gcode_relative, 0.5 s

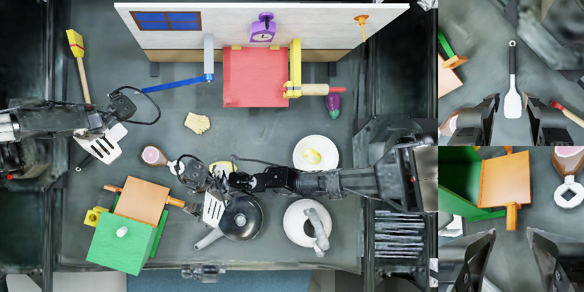R -122 57 60, -23 71 -67, 81 -24 -54, 39. L 18 286 68, -17 16 -97, 72 69 -1, 35. Camera 1 2 868, 2 -2 -100, 1 -100 2

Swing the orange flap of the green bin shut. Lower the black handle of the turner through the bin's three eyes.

T1 G91 G1 X0.6 Y0.1 Z-0.8 A0.0 B0.0 C0.0 S38.0
T2 G91 G1 X0.7 Y0.1 Z0.6 A-0.2 B-0.1 C0.1 S33.6
